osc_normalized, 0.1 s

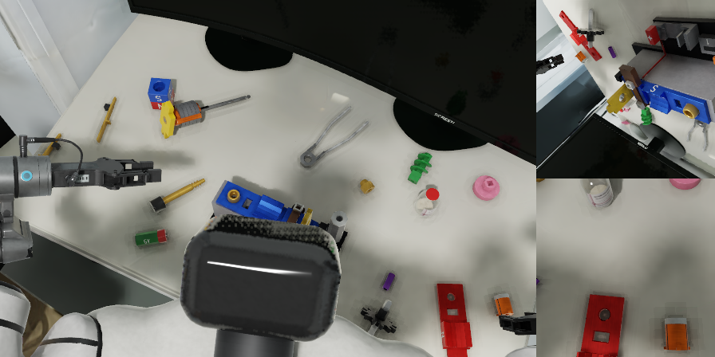R 183 -391 76, 25 20 -95, 26 -96 -13, 38. L 299 205 219, 34 -86 -39, 56 51 -65, 36. Camera -44 -20 981, 42 5 -91, 13 -99 0

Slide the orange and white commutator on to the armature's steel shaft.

[-0.004, -0.015, -0.036, 0.009, 0.004, 0.002, -0.23, 0.000, 0.000, 0.000, 0.000, 0.000, 0.000, -0.18]
